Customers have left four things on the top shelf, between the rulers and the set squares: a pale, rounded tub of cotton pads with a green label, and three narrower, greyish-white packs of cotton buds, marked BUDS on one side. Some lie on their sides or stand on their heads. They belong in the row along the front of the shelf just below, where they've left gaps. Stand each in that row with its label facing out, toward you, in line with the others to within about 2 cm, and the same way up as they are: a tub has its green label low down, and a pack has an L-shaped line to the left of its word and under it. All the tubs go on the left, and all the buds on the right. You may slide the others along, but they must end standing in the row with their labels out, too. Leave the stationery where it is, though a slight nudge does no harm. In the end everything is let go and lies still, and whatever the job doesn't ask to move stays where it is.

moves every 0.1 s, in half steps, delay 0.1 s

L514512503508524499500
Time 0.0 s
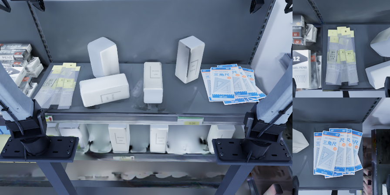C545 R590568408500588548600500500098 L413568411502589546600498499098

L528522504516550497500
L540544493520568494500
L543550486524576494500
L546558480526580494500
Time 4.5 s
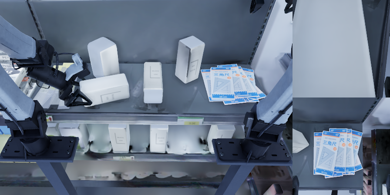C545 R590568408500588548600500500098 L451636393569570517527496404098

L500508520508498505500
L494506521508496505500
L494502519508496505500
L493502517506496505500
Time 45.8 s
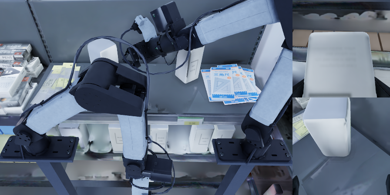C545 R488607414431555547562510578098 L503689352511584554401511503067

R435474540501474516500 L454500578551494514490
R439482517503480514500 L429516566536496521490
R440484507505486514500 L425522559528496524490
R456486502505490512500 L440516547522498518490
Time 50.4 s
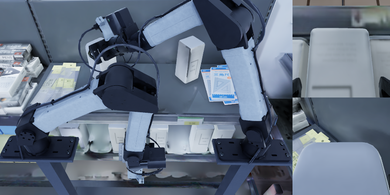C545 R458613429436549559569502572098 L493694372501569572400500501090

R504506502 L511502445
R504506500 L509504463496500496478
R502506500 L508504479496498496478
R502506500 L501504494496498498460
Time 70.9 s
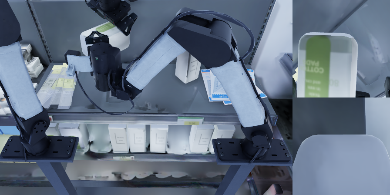C545 R460597412472497596506400499088 L477582418505588547575527440098

R502492500 L496462504513494491500
R502494500 L500476504507496493500
R502494500 L502488504
R502496500 L504494504
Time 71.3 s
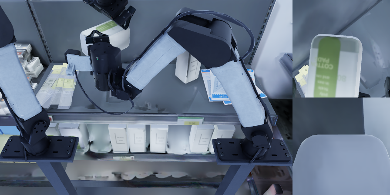C545 R460597412472497596507400499088 L476578418507585552578527444098

R502496500 L504498502
R502496500
R502496500 L502504500
R500496500 L502506500
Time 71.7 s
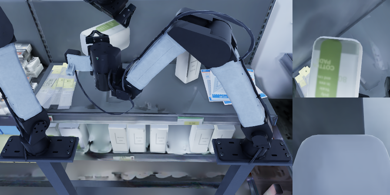C545 R460597412472497596506400499088 L476577418508585552578527444098

R502496500 L502504500
R502496500 L502504500
R502496500 L502504500
R500496500 L502506500
R500496500 L502506500
R500496500 L502506500
R500496500 L505520510498504500500
R500496500 L506532522
R500496500 L502538528
R500496500 L498546528498504502500
R500496500 L496542526498506502500
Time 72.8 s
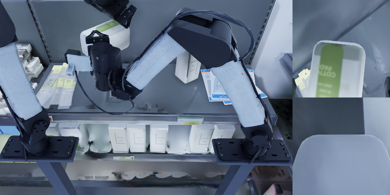C545 R460597412472497596506400499088 L476580422507585553579527445098

L494536527498506500500
R500496500 L492532529
L490534529
L494538525496508498500
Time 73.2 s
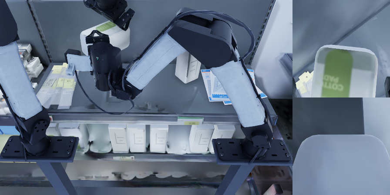C545 R460597412471497596507400498088 L474584426508585553579527445098

L498540520494510499500
L500538518489512493500
L499534516483514487500
L505532508479516484500
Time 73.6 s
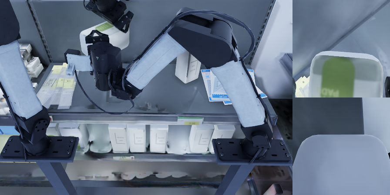C545 R459597412471497596506400499088 L475588428514587548577521439098

L510530501478516480500
L512522499483514483500
L512516497489510487500
L510510497493508491500
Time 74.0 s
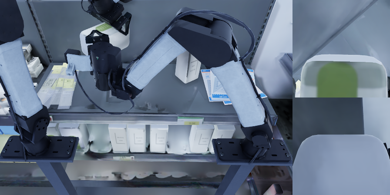C545 R460597412472497596506400499088 L475591429523589539575509435098

L506506497496506494500
L504506500498504496500
L502506500
R496500498 L502506500
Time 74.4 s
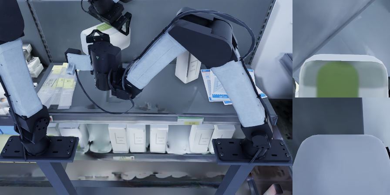C545 R460596412472497596507400498088 L476591429524589538575508434098

L502508500
L502508498
L500508498
L500508498
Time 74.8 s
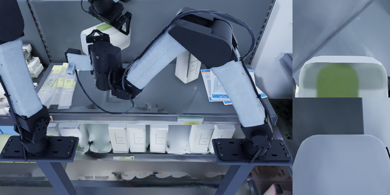C545 R460596412472497596507400498088 L476591429526589538574507433098

L500504498
hold
hold
hold
L500502498498500500470
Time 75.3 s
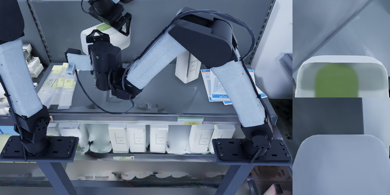C545 R460596412472497596507400498088 L476592429526589538574507433098

L500500498498500500470
L498500500500500502481
L496500502500500502481
L496500502500500502481
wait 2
R502500502500502500514
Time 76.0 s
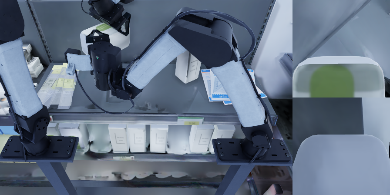C545 R460596412472497596507400498088 L477592428527589537573506432089

R504498502500502500512
R509500483502504500510
R515502463 L500492500
R523504444500506500500 L500488500
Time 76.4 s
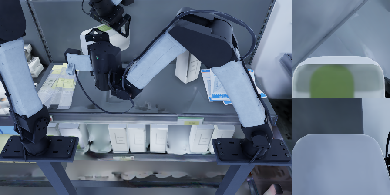C545 R460596410472496596506400498098 L476594428526590534573505432089

R532504433500506502500 L500486504506498497490
R538516423496506502500 L500486504506498497490
R543526414494506503500 L500486504506498497490
R552534429486506505500 L502488504
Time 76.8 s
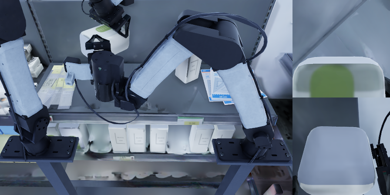C545 R463596397472497596507400498098 L476594428525590535573505432089

R560542451481506510500 L502488504
R575542490471510515500 L502488502
R584546515465512517500 L502490498
R591550532459512518500 L502490498
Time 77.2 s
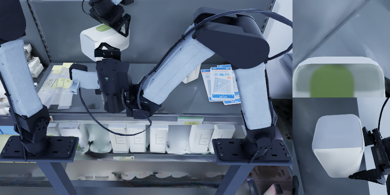C545 R471595390472504596517402509098 L476593429526590536574506433089

R598558542455514516500 L500492498
R600568548447514515500 L502496498
R602572547441512513500
R609568549435512516500
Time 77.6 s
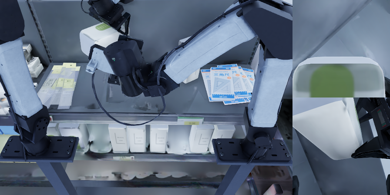C545 R485594398477519595535410526098 L476592429526589537574506433089

R615562550429514518500
R616554546427516520500 L498504498498500502490
R614546540426516522500 L494506497498498504490
R607532535426516526500 L499518460493504515490
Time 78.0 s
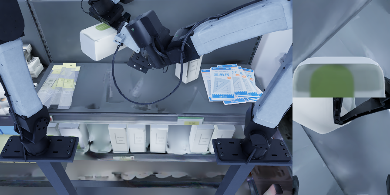C545 R504593409481542589553428545098 L476592429526589537574506433089

R607526529426516528500 L505532423490508525490
R606524521424514529500 L516546384485516533490
R605528513424514529500 L522558362481522538490
R607530503422512531500 L516564358479522540490
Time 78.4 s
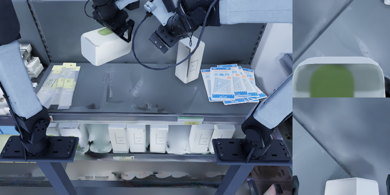C545 R522587419481561577571455554098 L482595415520592533566512426089

R606532495423512533500 L508568359479520542490
R599532487426512532500 L502570357482520544490
R591530482429510534500 L500570356484520546490
R555552481438504525500 L494572356486520545490
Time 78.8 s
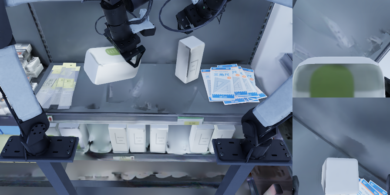C545 R543583424477574563584482552098 L489603393510597523550515415089

R527574484445500517500 L490574360488520545490
R494592480454494506500 L486584365490522547490
R483590483462494501500 L485592371490524549490
R487568487472496498500 L484610381494528553490
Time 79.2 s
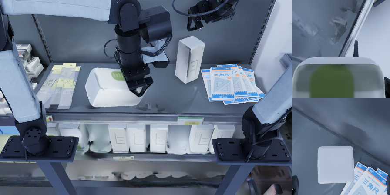C545 R546588424473582551585496552098 L494611369501598518532517407089

R495558486476498498500 L483620391496532552490
R497550484480498498500 L481638415503536554490
R499548484480498498500 L483648437506538552490
R499548484480500498500 L477660468510538551490
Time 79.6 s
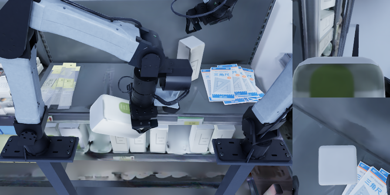C545 R545589425473582550585496552098 L497630352485597518509520402089

R499548484480500498500 L473662488514542549490
R499546486480500498500 L464662505516544549490
R499534486484500499500 L457660512518546549490
R499516492492500501500 L441656511520550550490
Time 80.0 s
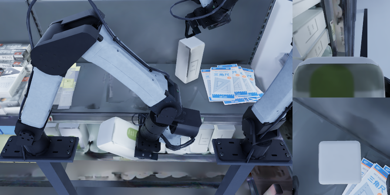C545 R545595423474586543585499553098 L498655349473592527487524404089

R499504494 L424652506523554552490
L406634500525558552490
L393616497527562552490
R502496502 L386588500528566550490
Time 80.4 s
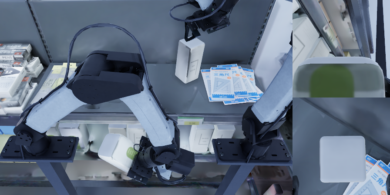C545 R545596423473587542585501553098 L491678346467584543458528413089

R502494502 L384570506530566548490
R502496502 L383552518532568547490
R502496500 L384542526534568547490
R502496502 L385532538536568547490
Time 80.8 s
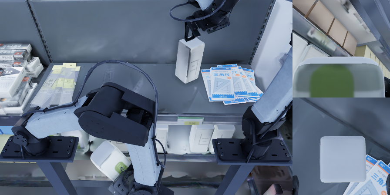C545 R545596422473587541585501553098 L479690343474575561429529435089

R502496502 L385524546536568547490
R500494502 L388516556538568545490
R500494502 L395508563538568545490
R500494502 L400502571538570543490
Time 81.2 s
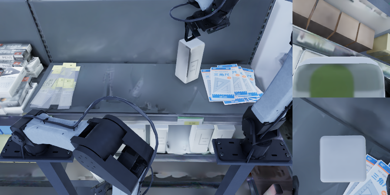C545 R545596422473587541585501553098 L468697343489565575410525465089

R500496502 L402496579540570545490
L413488586538556543490
L423484591536542541490
L435476588531524535490
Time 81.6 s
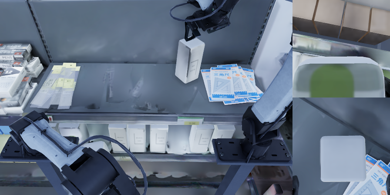C545 R545595422473587542585501553098 L459701349504557582401516494089

L439472586529516534490
L446466573527510530490
L449464563527510530490
L450462554526510528490
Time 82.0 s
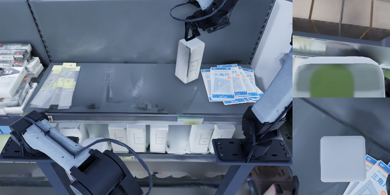C545 R545595422473587542585501553098 L457702354505556582401513497089

L450462550526510528490
L446460553526508528490
L446460553526508528490
L450462546524506526490
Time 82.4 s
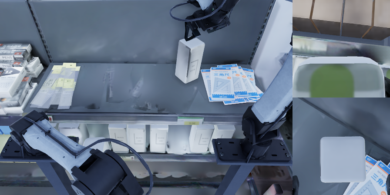C545 R545595423473587542585501553098 L456701356506554584401510500089

L465468533520504520490
L481476518513502513490
L491484509507500507490
L492490505504500506490
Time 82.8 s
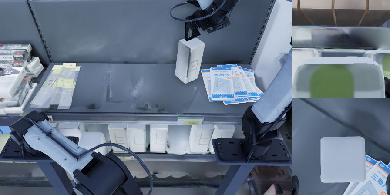C545 R545595423473587542585501553098 L452698360504548588400503503089

L494494503
L496498500
hold
hold
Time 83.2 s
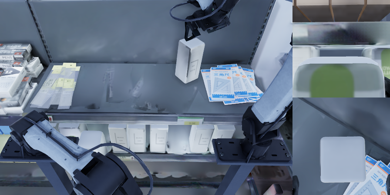C545 R545595423473587542585501553098 L451697360503546589400501503089

hold
hold
R492516521504502502500 L504506500496500498490
R485530541508502501500 L508512499494502497490
R482550548506502501500 L510512505494504497490
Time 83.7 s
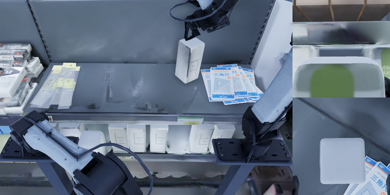C545 R544595424472585545585500553098 L451697360503547588400500503089

R480568546 L511512509496504494490
R479574538 L511512513497504494490
R481570532498502498500 L513512515497504494490
R484556525 L512512519497504494490
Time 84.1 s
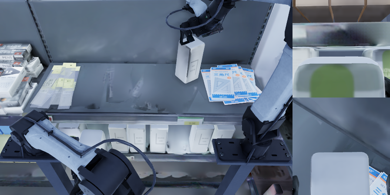C545 R542605429472585544584500553098 L451698362503547588400501503089

R490548521498504498500 L512512519497504494490
R493540513496502496500 L514512519499506494490
R495536506492500497500 L515512517499506494490
R496530502492500497500 L517510515499506494490
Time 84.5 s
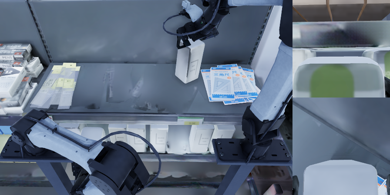C545 R540609431472585544585500553098 L451699366502547588400500502089

R498524500494500497500 L517508515499504494490
R498520500 L517508515499504492490
R498518500 L515506515499504492490
R498518500 L515506513499506492490
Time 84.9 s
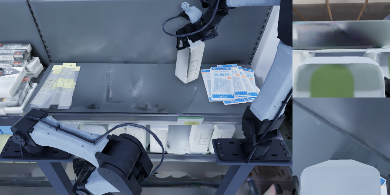C545 R540610431472585544585500553098 L451699369501548588400500502089

R498518500 L517506513499506492490
R498516500 L519506512499506492490
R500512500 L519506512501504490490
R500506500 L519504512501504490490
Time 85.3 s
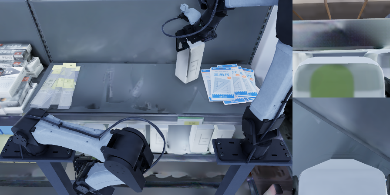C545 R540612431473586542584501554098 L450700371501548588400499502089

L521504510501504490490
L519502512501504490490
L519502512501504490490
L519502512501504490490
